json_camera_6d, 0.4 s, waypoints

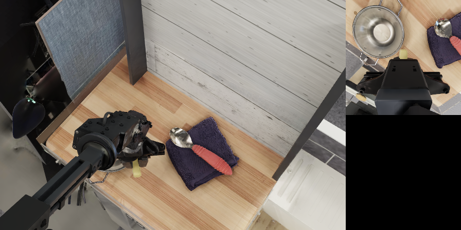R -62 77 726, 1 41 91, 100 -8 3, 13. Camera 762, 0 -44 -90
{"arm": {"position": [-0.062, 0.077, 0.726], "rotation": [-0.086, -0.909, 0.408, 0.996, -0.083, 0.026], "gripper": 0.013}}

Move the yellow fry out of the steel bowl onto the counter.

{"arm": {"position": [-0.049, 0.115, 0.768], "rotation": [-0.144, -0.892, 0.429, 0.990, -0.130, 0.062], "gripper": 0.000}}
